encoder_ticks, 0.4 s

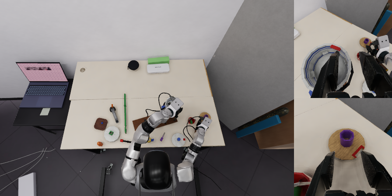R joints -28 -19 -36 -1 10 58 -8, 340 -384 39, 70 -49 -52, -58 -81 -1, 45. L joints -116 3 -22 48 -66 74 12, 355 -151 302, 54 -65 -54, -77 -63 -2, 33. Camera 20 39 1116, 44 0 -90, -2 -100 -1
1726,1834,1642,2040,2166,2704,1954,45,723,2087,1803,2590,1295,2890,2188,33

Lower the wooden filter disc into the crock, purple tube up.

1719,1835,1645,2037,2161,2704,1953,44,723,2087,1803,2590,1295,2890,2188,34
